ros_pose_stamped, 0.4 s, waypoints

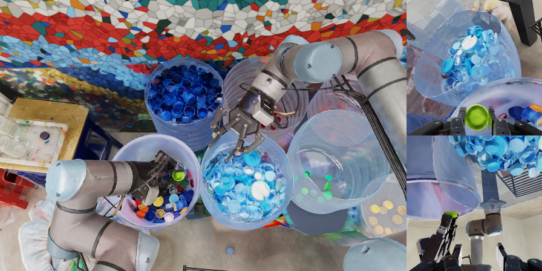R 500 -52 376, -54 73 -42, -81 -59 3, 49. L 489 71 290, 8 -65 -76, -67 53 -52, 32. Camera 299 41 1005, 37 -9 -92, -23 -97 0
right_pose: {position: {x: 0.5001, y: -0.0524, z: 0.3763}, orientation: {x: -0.747, y: 0.390, z: 0.485, w: 0.233}}
right_gripper: {position: 0.0493}
left_pose: {position: {x: 0.4889, y: 0.0711, z: 0.2900}, orientation: {x: 0.347, y: -0.870, z: 0.338, w: 0.092}}
left_gripper: {position: 0.0317}

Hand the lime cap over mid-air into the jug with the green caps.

right_pose: {position: {x: 0.5018, y: -0.0246, z: 0.3739}, orientation: {x: -0.730, y: 0.370, z: 0.514, w: 0.258}}
right_gripper: {position: 0.0496}
left_pose: {position: {x: 0.4849, y: 0.0687, z: 0.3182}, orientation: {x: 0.250, y: -0.864, z: 0.434, w: 0.046}}
left_gripper: {position: 0.0000}
